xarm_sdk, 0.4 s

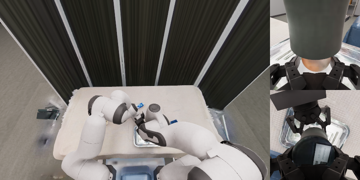R 294 -114 144, 0 0 -100, 42 -91 0, 79. L 300 -113 21, -71 -57 -41, -62 78 -1, 67. Camera -84 -8 1099, 63 1 -78, 1 -100 0
right.set_servo_cartesian([294.1, -114.3, 144.4, 180.0, 0.1, 24.6])
right.set_gripper_position(790)
left.set_servo_cartesian([299.9, -112.5, 21.2, -179.2, -66.0, -142.0])
left.set_gripper_position(670)

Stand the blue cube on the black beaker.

right.set_servo_cartesian([294.1, -114.3, 144.4, 179.9, 0.0, 24.7])
right.set_gripper_position(390)
left.set_servo_cartesian([318.0, -95.9, 37.7, -179.6, -66.0, -141.6])
left.set_gripper_position(846)
